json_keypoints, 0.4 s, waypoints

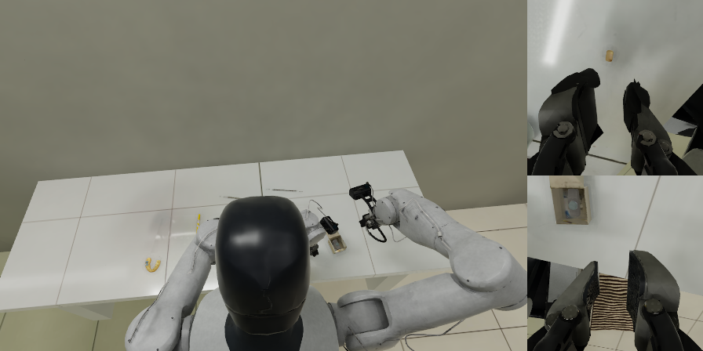R 348 -398 207, 27 7 -96, 26 -97 0, 21. L 321 -201 61, 5 -13 -99, -91 -42 1, 18. Camera -101 -14 1234, 56 -2 -83, -9 -100 -3
{"right": {"points": [315.7, -406.6, 322.3, 342.7, -378.4, 207.0, 353.1, -417.8, 207.0]}, "left": {"points": [315.1, -185.8, 179.5, 304.4, -209.2, 60.9, 338.4, -193.3, 60.6]}}

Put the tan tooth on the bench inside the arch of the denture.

{"right": {"points": [315.9, -406.3, 322.3, 342.9, -378.5, 206.9, 353.2, -417.6, 207.0]}, "left": {"points": [323.1, -191.9, 128.5, 308.5, -212.8, 9.7, 344.7, -203.0, 9.5]}}
